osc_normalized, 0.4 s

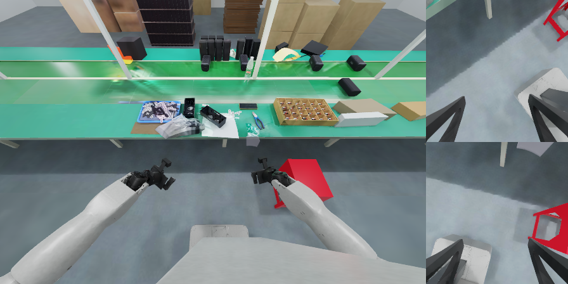R 441 -222 113, 47 13 -87, 26 -96 0, 89. L 406 308 165, 39 -28 -87, -59 -81 0, 89. Base. Head 0 58. Camera 161 59 904, 54 0 -84, 0 -100 0

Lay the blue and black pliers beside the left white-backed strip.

[-0.007, 0.001, -0.004, 0.000, 0.005, 0.002, -0.99, 0.000, 0.000, 0.000, 0.000, 0.000, 0.000, -0.98, 0.091, -0.006, 0.000, 0.000, 0.000]
